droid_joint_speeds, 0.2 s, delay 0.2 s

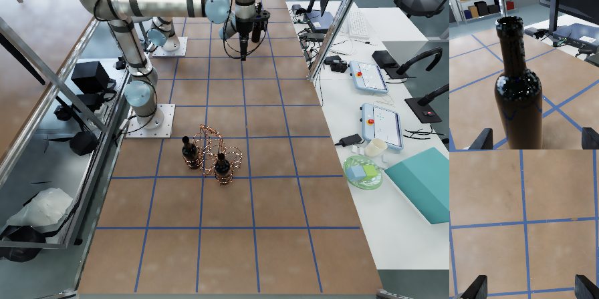R joints 91 -89 89 -94 -92 5, 520 -234 339, 4 -2 -100, -6 -100 2, 88. L joints -97 -124 -110 2 143 -42, 651 382 155, 45 75 -49, 83 -55 -7, 88. Camera 441 -1060 896, -1 49 -87, 100 0 -1

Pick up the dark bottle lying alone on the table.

[0.00, 0.00, 0.00, 0.00, 0.00, 0.00, 0.00, 0.00, -0.01, -0.02, 0.07, -0.01, 0.03, 0.00]
